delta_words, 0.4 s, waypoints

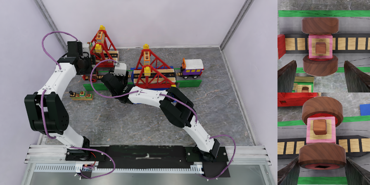R -145 733 518, -9 32 94, 98 20 3, 51. L -301 700 537, 0 79 62, 100 -1 1, 55. Camera 850, -3 87 49, 100 3 0

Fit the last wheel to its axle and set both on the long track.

R right 4 down 17 near 1 tipright 2 close 14 L near 1 tipaway 0 open 1
